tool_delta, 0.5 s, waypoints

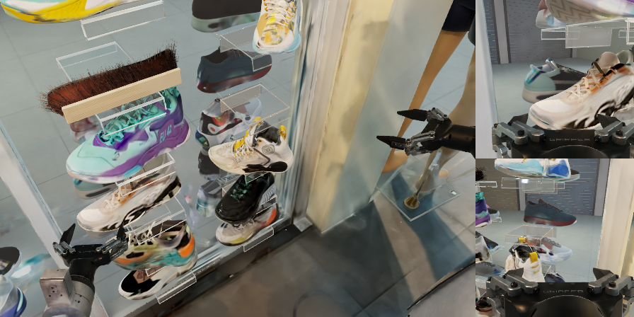R 323 533 642, -75 27 61, 63 -1 78, 103. L -310 707 509, -6 20 98, 100 0 6, 103. Camera 1294, 0 70 71, 100 0 0

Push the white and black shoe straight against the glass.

L500523515500500500500
